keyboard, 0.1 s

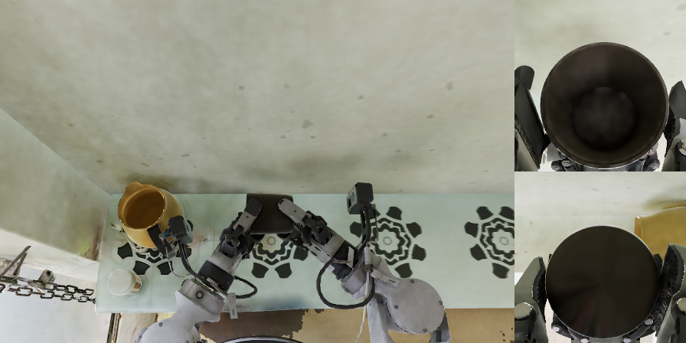R 38 568 177, -76 0 65, 0 100 0, 73. L -9 569 175, 51 0 86, 0 -100 0, 79. Camera 762, -1 91 41, 100 1 0

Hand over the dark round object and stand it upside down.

R> d1 r1 x23 L> x21
